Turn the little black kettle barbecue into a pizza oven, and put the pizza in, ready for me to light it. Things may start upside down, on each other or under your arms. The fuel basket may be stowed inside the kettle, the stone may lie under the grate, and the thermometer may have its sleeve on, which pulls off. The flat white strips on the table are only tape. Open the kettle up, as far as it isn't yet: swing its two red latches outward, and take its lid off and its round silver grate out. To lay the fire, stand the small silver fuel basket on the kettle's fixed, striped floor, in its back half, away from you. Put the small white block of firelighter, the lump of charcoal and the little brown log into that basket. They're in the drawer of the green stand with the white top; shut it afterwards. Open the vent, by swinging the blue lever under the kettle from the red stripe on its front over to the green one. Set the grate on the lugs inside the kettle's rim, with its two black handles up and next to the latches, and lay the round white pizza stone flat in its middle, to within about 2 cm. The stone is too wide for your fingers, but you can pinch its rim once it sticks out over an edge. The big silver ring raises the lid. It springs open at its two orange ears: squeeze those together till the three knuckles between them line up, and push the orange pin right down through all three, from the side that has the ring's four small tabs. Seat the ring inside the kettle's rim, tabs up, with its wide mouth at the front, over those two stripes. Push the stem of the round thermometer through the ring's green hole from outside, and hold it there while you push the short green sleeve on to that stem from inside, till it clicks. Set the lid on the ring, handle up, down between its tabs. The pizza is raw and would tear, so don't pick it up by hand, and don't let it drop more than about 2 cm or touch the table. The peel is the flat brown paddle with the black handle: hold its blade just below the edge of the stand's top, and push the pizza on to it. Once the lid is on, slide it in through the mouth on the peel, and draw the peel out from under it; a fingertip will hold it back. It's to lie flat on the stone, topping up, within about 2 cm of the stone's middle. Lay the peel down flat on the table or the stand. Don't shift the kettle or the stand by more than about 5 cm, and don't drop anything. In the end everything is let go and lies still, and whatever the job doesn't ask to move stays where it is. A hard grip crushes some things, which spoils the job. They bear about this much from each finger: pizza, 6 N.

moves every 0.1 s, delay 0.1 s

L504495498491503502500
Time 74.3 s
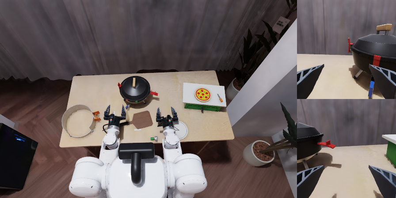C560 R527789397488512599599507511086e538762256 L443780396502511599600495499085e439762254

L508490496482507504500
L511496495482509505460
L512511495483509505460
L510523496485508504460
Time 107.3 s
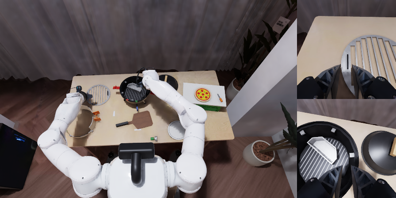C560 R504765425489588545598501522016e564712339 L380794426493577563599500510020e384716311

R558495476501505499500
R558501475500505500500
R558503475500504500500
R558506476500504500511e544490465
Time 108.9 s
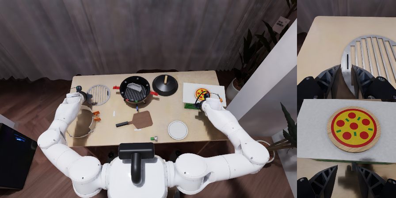C560 R592784394503586550600500493035e609700292 L380794426493577563599500510020e384716311

R510519494499503500500
R503509498
R501505498
hold
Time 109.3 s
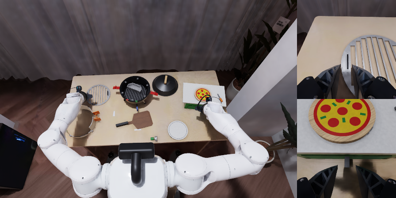C560 R594788393505587549599500490035e609701292 L380794426493577563599500510020e384716311

hold
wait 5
R500508503
R500514506
R500517505
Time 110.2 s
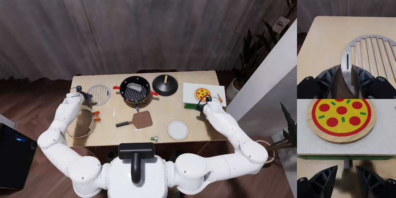C560 R594791394505587550600500490035e608702293 L380794426493577563599500510020e384716311

R502513505
R501508502
R501506502
R501506503
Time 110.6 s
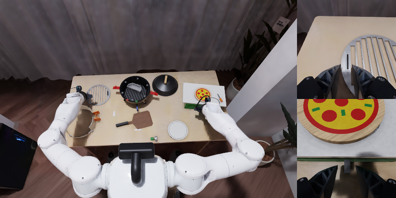C560 R594795396505587550599500490035e607704296 L380794426493577563599500510020e384716311

R501507503
R501507503
R501507503
R501506503
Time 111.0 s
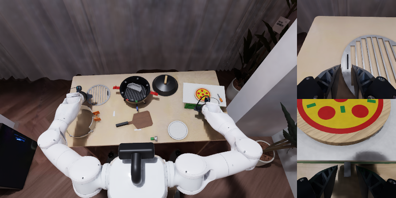C560 R595797397505587549599500490035e606706297 L380794426493577563599500510020e384716311

R501504501500501500465
R500502500500501500465
R500501499500501500477
R499500500500500500489
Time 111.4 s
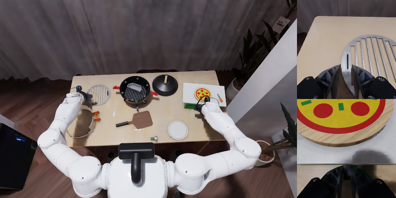C560 R595798398505587550599500489012e606706298 L380794426493577563599500510020e384716311

R499500500500500500489
R499501499500500500489
R499501500
R499500500
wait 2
R497500486
R496500472
R494501465
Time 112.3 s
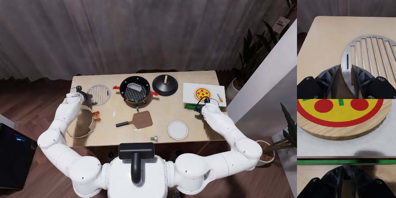C560 R594798393505586550599500489012e607705295 L380794426493577563599500510020e384716311

R495501469
R496500477
R497500481
R497500483
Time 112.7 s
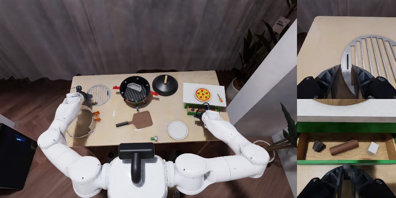C560 R593798382505586550599500489012e610700288 L380794426493577563599500510020e384716311

R497501485
R497501488
R498500490
R498500493
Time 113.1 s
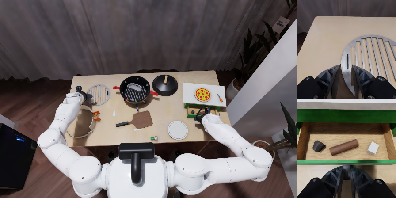C560 R593798379506586550599500489012e610699285 L380794426493577563599500510020e384716311

R498500493
R498501493
R498501492
R498500492
